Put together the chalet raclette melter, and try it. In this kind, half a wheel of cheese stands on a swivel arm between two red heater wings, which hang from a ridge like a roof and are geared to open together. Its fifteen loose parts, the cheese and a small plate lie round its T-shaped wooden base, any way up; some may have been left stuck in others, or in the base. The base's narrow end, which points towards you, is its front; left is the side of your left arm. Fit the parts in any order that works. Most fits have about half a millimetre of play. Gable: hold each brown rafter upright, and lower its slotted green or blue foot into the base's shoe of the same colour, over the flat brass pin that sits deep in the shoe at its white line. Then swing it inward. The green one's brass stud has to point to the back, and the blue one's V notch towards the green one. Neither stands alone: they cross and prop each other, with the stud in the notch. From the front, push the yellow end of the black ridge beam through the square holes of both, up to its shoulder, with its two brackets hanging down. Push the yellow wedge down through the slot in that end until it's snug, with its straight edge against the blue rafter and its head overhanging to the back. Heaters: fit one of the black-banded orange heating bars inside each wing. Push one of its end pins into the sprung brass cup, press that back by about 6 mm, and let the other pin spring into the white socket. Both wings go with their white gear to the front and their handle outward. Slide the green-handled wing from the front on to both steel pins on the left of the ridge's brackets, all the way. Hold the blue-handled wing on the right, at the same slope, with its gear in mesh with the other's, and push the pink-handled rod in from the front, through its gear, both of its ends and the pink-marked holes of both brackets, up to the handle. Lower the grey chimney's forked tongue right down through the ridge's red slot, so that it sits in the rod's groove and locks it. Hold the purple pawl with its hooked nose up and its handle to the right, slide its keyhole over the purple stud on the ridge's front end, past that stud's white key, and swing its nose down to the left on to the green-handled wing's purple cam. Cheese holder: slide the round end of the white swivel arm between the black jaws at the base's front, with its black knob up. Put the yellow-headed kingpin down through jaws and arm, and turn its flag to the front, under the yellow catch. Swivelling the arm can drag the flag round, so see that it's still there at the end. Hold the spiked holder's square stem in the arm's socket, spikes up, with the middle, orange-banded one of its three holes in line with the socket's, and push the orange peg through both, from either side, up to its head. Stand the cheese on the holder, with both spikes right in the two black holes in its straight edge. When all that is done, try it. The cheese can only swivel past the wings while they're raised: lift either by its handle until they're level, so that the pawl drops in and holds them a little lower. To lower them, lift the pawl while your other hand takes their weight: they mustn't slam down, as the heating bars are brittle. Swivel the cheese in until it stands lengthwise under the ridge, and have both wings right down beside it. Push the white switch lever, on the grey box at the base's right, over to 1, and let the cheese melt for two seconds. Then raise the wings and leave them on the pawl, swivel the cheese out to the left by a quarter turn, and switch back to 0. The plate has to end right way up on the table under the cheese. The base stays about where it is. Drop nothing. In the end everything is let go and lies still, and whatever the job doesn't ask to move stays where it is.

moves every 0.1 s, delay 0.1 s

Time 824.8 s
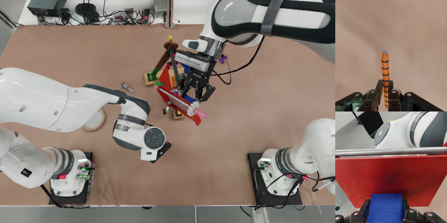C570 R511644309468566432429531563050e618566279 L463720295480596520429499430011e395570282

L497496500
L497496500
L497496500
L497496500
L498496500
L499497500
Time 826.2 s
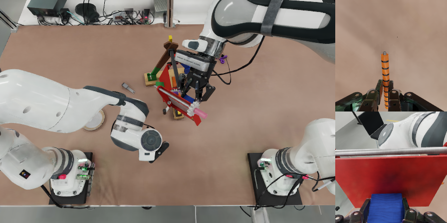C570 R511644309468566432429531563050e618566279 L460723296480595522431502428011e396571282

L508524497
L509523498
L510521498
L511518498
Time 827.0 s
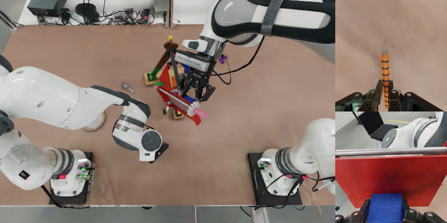C570 R511644309468566432429531563050e618566279 L460728295480596521431501428011e399573286

L509513498
L509513499
L509513499
L509513499
L509513499
L509513498
L507513497
L504512496
L501511496
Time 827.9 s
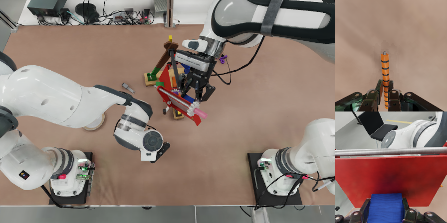C570 R511644309468566432429531563050e618566279 L462728296481596522431502428011e400574287

L500509497
L500508497
L500507497
L500507497
L500507497
L500507497
L500507497
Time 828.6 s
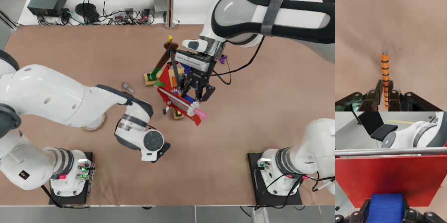C570 R511644309468566432429531563050e618566279 L462729295481596521431502428011e401574288

L500507497
L500506498
L500503499
hold
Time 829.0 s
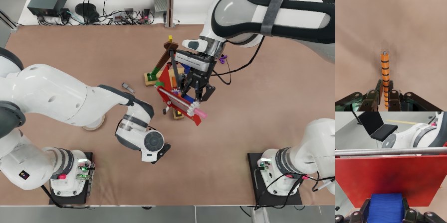C570 R511644309468566432429531563050e618566279 L463731294480596520430501428011e402575290

L499503502
L499505502
L498505501
L499506500
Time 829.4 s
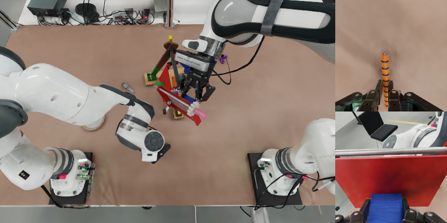C570 R511644309468566432429531563050e618566279 L462731295480596520430501428011e402576290

L500506500
L501506500
L501506500
L501505499
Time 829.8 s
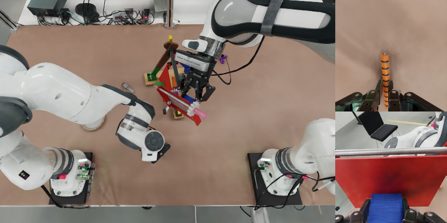C570 R511644309468566432429531563050e618566279 L462733295480596520431500428011e403577292

L501505499
L501505499
L501505499
L500500500
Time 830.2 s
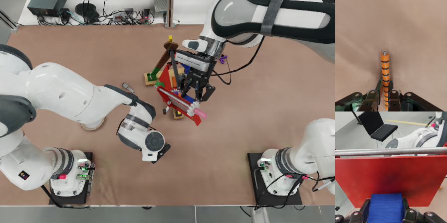C570 R511644309468566432429531563050e618566279 L462734295479596520430500428011e404578293

hold
hold
hold
L500500500500500500522
L500500500500500500522
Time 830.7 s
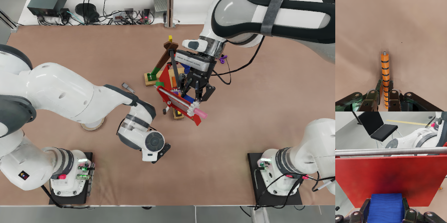C570 R511644309468566432429531563050e618566279 L462734295480596520430501428011e404578293

L500500500500500500522
L500500499500500500512
hold
hold
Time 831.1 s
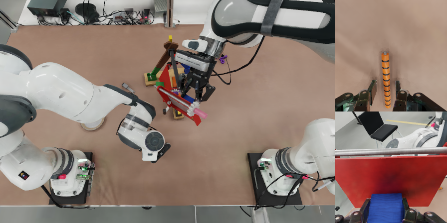C570 R511644309468566432429531563050e618566279 L462734295480596521430501428032e404578293

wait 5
L501493499
L502486497
L504475495
L505465493
L504456494
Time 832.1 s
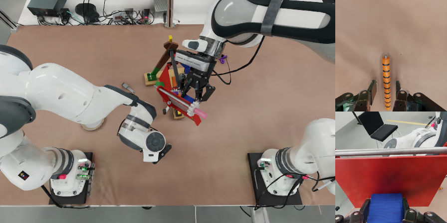C570 R511644309468566432429531563050e618566279 L464733293480596519431500428032e404577291

L501450498502501502500
L496459503503501502500
L492471506503502502500
L487481508498501499505
